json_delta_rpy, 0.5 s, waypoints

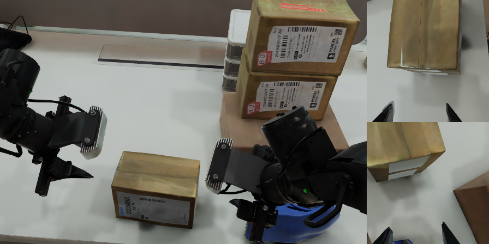R 265 -83 115, 48 40 -78, 88 -26 40, 45. L 297 175 125, 23 -57 -79, -96 2 -29, 48. Camera -117 10 623, 73 1 -69, 5 -100 3

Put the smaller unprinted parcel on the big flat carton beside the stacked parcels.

{"right": {"position": {"x": 0.1, "y": 17.9, "z": -1.3}, "rotation": {"roll": 0.8, "pitch": -6.5, "yaw": 7.5}, "grip": 0.52}, "left": {"position": {"x": -1.2, "y": 3.1, "z": -13.0}, "rotation": {"roll": -0.7, "pitch": -5.2, "yaw": -4.7}, "grip": 0.56}}
